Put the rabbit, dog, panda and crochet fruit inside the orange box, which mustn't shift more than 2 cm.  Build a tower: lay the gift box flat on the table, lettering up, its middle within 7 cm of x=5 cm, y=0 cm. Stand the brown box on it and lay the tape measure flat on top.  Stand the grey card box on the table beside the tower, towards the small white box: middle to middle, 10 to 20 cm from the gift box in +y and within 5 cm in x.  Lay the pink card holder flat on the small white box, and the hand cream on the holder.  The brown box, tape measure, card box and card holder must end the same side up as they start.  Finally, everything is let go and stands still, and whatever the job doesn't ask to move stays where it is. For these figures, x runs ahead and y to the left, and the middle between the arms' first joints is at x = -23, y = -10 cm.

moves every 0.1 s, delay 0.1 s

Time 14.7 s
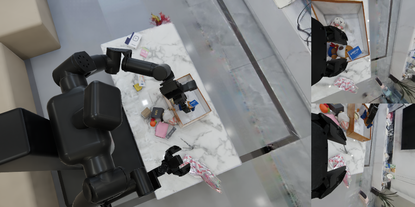C574 R546815267570561536547498412082e426762211 L555823338549585481511472405051e449755379

L519529495500506500490
L510534498501503500490
L506535498
L501537500
L499537499
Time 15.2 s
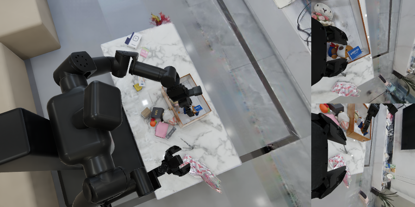C574 R546815267570561536547498412082e426762211 L561838336549585478506472404051e458753374

L499536500
L499537500
L499529500
L500521500
L502514500
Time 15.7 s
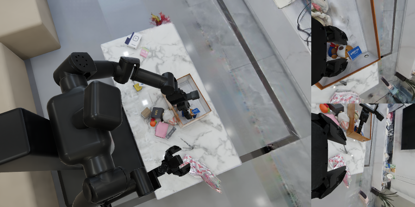C574 R546815267570561536547498412082e426762211 L560855336548585478506472404051e461754366

L501512500
L501506501
hold
hold
hold
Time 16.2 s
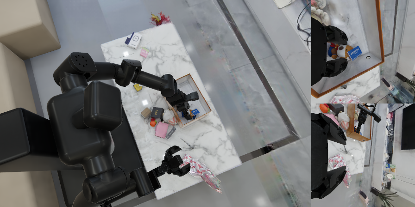C574 R546815267570561536547498412082e426762211 L561858336548585478506472404051e463754363

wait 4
L500500500500501500515
L500500500500501500515
L500500500500500500513
L499500499500500501506
hold
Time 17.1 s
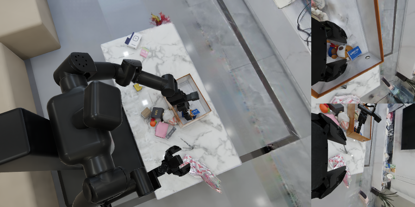C574 R546815267570561536547498412082e426762211 L561858336548585478505473404064e464754363

hold
hold
hold
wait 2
R493503508499499501475 L499490502
R486507516499498502475 L499479503
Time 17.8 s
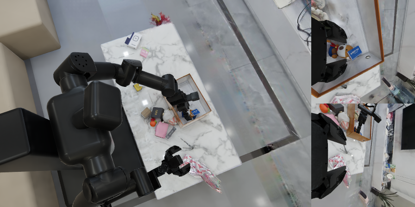C574 R545815267570562536547498412081e426762211 L560858336547586479505473404065e463753364

R475512531498497504478 L495462511504500498500
R467517538497496505488e507500492 L487453518507501498500
R462517548498494506500e512502491 L481451525509501498500
R461519546496494505500 L480451528510501497500
R460519549497494506500 L480453527510501498500
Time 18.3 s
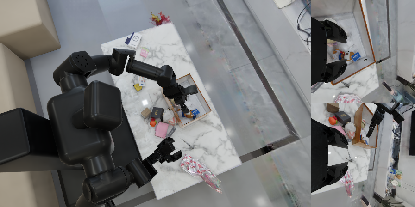C574 R530823285563569536553496415058e428763212 L553837349548587492506487401065e451753380

R459519548498494507500e510509512 L480456528510501498500
R462518547497495506500e513509513 L486465519507501498500
R462519546496494505500 L489475513505501498500
R460519549497494506500 L495487503e493502502
R460520547497494506500 L499495499e497503498
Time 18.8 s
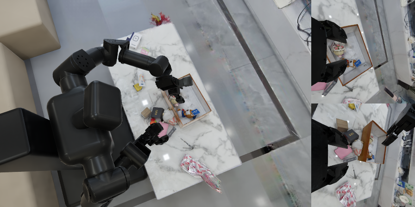C574 R510833309551577537561498421058e432767221 L546822360549587503506500400065e443751389

R461519546497494506500e512508525 L500498496
R461520545496495506500e515508526 L501497496
R465518543496495504500 L501497496
R463517543497494505500 L501497496
R474514531497495504500 L501497496
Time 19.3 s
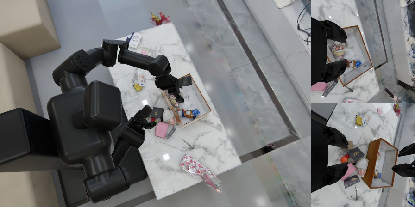C574 R492842329541584536567500426058e437771233 L546823360549587503506500400065e443751389

R485510522498497501500 L501497496
R494505511 L501498498
R497502504e508501501
Re506501500
hold
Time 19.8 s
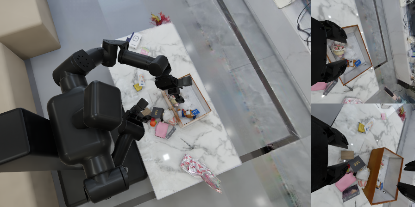C574 R486845337537585536569500428058e445773237 L546822359550587502505500400065e443751389

hold
hold
R500508501
R499516503500499500500
R500520503e517502501
R502519503e521502501
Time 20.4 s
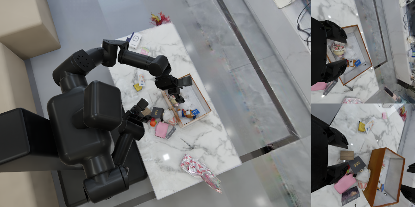C574 R486849338537585537570501428058e447773238 L546822359550587502505500400065e443751389

R506516501
R503512502
R501507502500499500494
R500502502500500500494e514501499
R500499502500500500487e513501499
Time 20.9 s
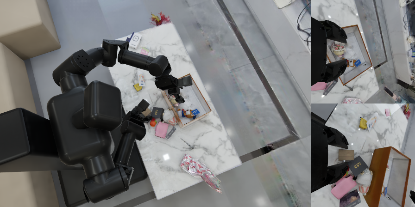C574 R486855339536586537570501428054e453773238 L546822359550587502505500400065e443751389

R503500500499499499487
R500500500500500500487
R500500500500500500487
R499500500500500500487
R499500500500500500487
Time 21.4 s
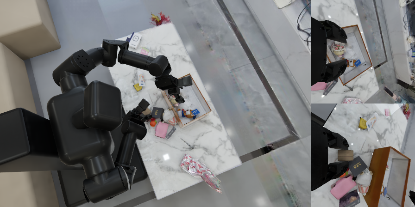C574 R487855339537586536570500429042e456773238 L546822359550587502505500400065e443751389

R499500500500500500494
R497490501500500500494
R495480501500500500494
R495469490501499500504
R496463476502498500500e506499467
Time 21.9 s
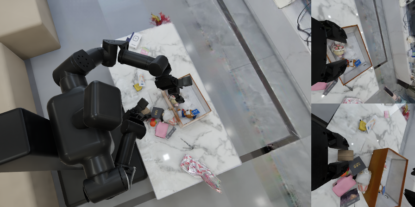C574 R485848337537586536571500429042e456773232 L546822359550587502505500400065e443751389

R501473458502498499500e510496450
R505482450502497498500
R503491444502497499500
R504493445503497498500
R505496444502497498500
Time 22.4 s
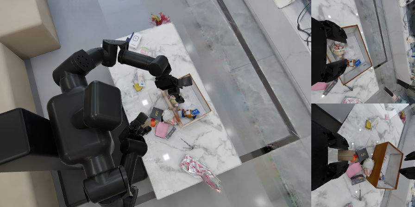C574 R487841311537584540574500433042e459766207 L546822359550587502505500400065e443751389

R504497445502497499500
R505498447502497499500
R504500448501497499500
R503505464e499474472
R501509479501499500500e494486486
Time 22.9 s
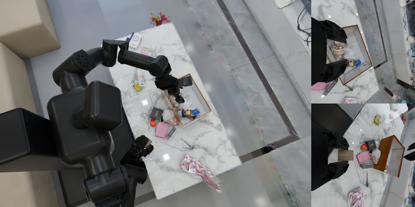C574 R489842285536582544577499437042e463752183 L546822359550587502505500400065e443751389

R499506491
R500503494
hold
hold
hold
L490504494501502503518
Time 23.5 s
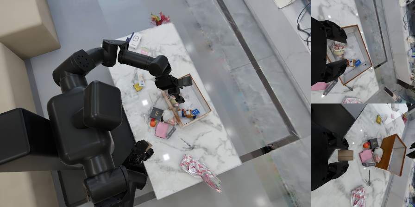C574 R489843283536582545577500437042e462749180 L546822359550587502505500400065e442751389

L481507489501505505518
L465513478501510508515
L453519473501513511507
L447522469502515513500
L447522470502515513500
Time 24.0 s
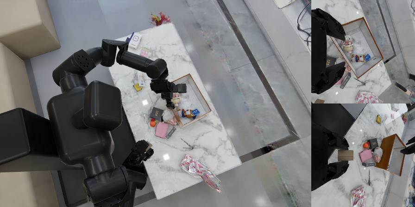C574 R489843283536582545577501437042e462749180 L528828349536593497487502401083e441752389

L449528470501515512500
L452533470501514511500
L463543476502511509500
L473550482501508507500
L484544494501504505500
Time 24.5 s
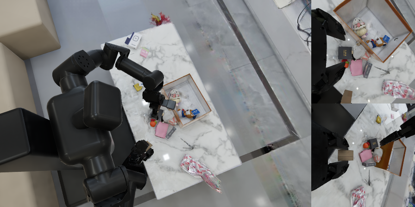C574 R489843283536582545577501437042e462749180 L510843336521597492467500406083e441755385

L493534500501501503500
L498518502
L498507503
L499503503
L499503503
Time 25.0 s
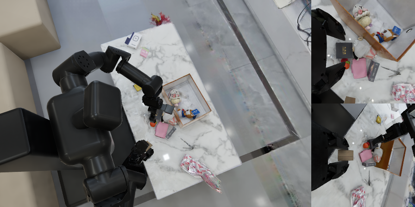C574 R489843283536582545577501437042e462749180 L507853335518598492464499407083e442757382

L499503503
L499503503
L499503503
L499502502
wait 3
L501508500
L502515500
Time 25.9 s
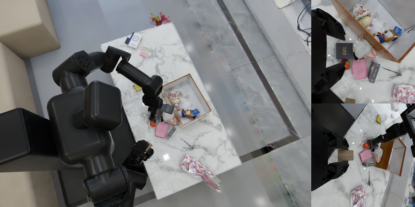C574 R489843283536582545577501437042e462749180 L507855336517598493465499406083e442757382

L501518500
L501518500
L501515500
L500511500
L500506500501499500494
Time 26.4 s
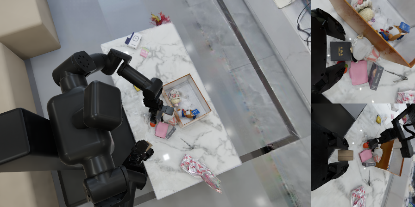C574 R489843283536582545577501437042e462749180 L508863335517598493465499406083e444758379

L500502500501499500494
L500501499500500500487
L500500499499500500487
L500500500500500500487
L499500501500500500487
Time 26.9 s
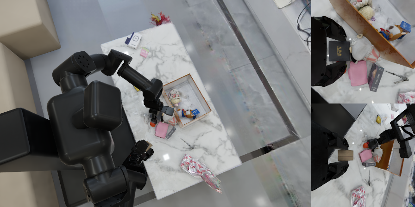C574 R489843283536582545577501437042e462749180 L508864335518598493465500406073e444758379

L499500501500500500494
L497490500500500500494
L495480501500500500494
L481469492499498499504
L467464485499496499500
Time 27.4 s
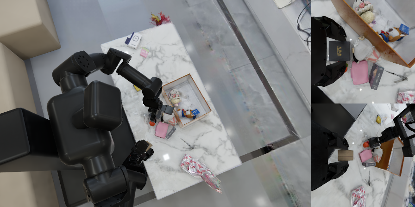C574 R489843283536582545577501437042e462749180 L506859336518598495466501406073e441758381

L451475478498496501500
L448484476498496500500
L462509482498497500500e465510493
L478530488e480510488
L492528495
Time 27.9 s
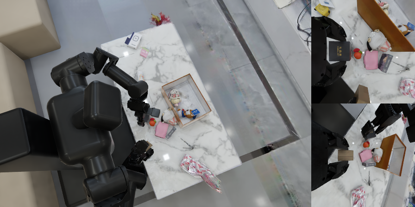C574 R489843283536582545577501437042e462749180 L487856328519598494473500404073e424761382

L495520499
L499513499
L498512500
L499507500
L500502500
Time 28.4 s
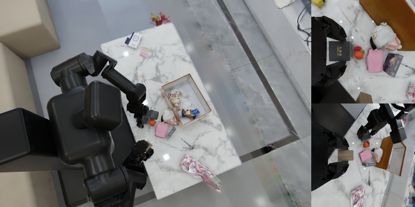C574 R489843283536582545577501437042e462749180 L485863328518598495473500404073e423763380

hold
hold
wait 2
L500500500500499500514
L500499500500499500511
L500499500500500500509
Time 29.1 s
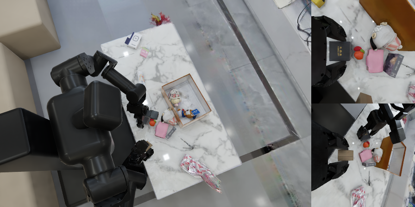C574 R489843283536582545577501437042e462749180 L485863328518598495473500404078e423763380

L500500499500500500505
hold
hold
hold
hold
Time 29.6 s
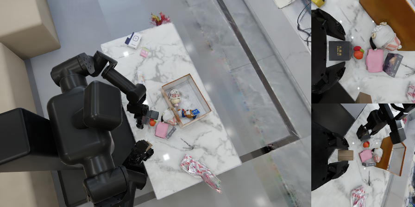C574 R489843283536582545577501437042e462749180 L486863328518598495473500404083e424763379

L499489501
L499478501
L517471489499500497488
L533471481498499494488
L535480479497499494490
L529491485498500495495
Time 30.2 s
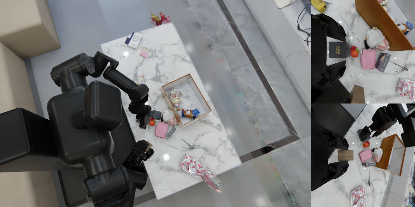C574 R489843283536582545577501437042e462749180 L494853323523597494475500403072e426764378

L515498493
L505500498
hold
hold
hold
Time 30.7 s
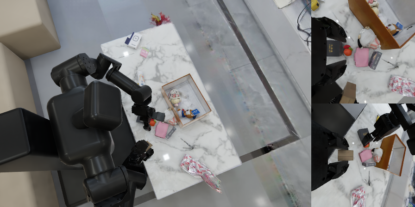C574 R489843283536582545577501437042e462749180 L497852322525597494475500403071e429764376

L500507502
L500515504500501500500
L499519504
L501519503
L501515500
L501511499
